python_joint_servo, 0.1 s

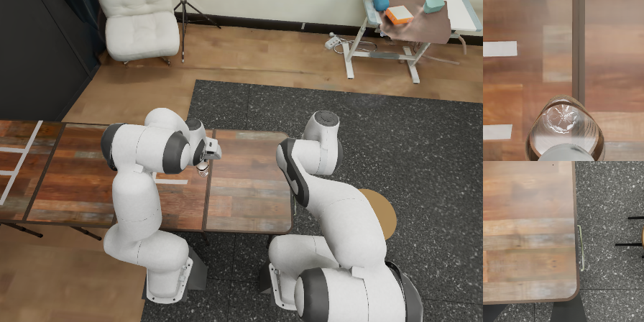R joints -1 -37 0 -160 1 121 46, 326 -253 446, -2 2 -100, -4 -100 -2, 78. L joints -11 23 1 -141 -2 163 37, 459 171 192, -2 0 -100, 0 -100 0, 33. Camera -142 -31 1355, 46 1 -89, 4 -100 2
right.servo_j([-0.016, -0.653, -0.003, -2.786, 0.019, 2.114, 0.795])
right.gripper.move(0.078)
left.servo_j([-0.185, 0.399, 0.013, -2.468, -0.041, 2.847, 0.647])
left.gripper.move(0.033)

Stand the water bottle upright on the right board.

left.servo_j([-0.282, 0.386, 0.012, -2.497, -0.034, 2.883, 0.552])
left.gripper.move(0.027)
